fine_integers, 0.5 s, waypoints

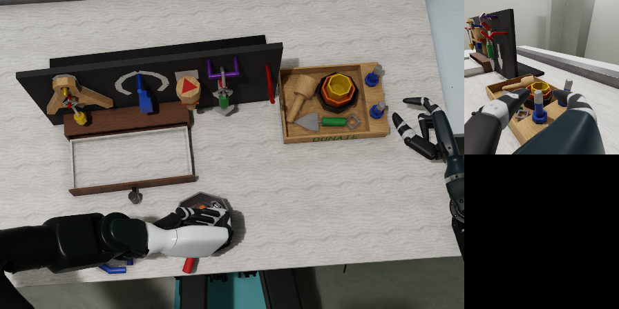R 573 -324 128, 65 76 -1, 76 -65 3, 28, tips -6 69 200, 0 114 198, -12 80 139, -35 88 135, -57 99 133. L 392 56 94, 69 -22 -69, -46 -87 -18, 14, tips -15 91 187, -7 158 172, 5 111 123, 28 117 119, 51 127 115. Camera 150 28 1231, 30 -2 -95, -6 -100 0
57294,-32410,12814,-17134,-8181,-17225,2812,-642,6898,19992,23,11400,19753,-1204,8030,13871,-3496,8836,13474,-5722,9929,13346,39156,5559,9440,27529,-8012,12287,1378,-1493,9080,18652,-690,15788,17205,487,11085,12322,2802,11692,11855,5122,12713,11494

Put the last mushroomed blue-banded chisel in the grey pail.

57297,-32435,12844,-17128,-8169,-17235,3422,-652,6976,19974,19,11352,19738,-1204,8029,13871,-3492,8839,13463,-5722,9929,13346,39151,5673,8405,27464,-7949,12375,0,-1495,9057,18647,-690,15790,17205,487,11085,12321,2802,11692,11855,5122,12713,11493
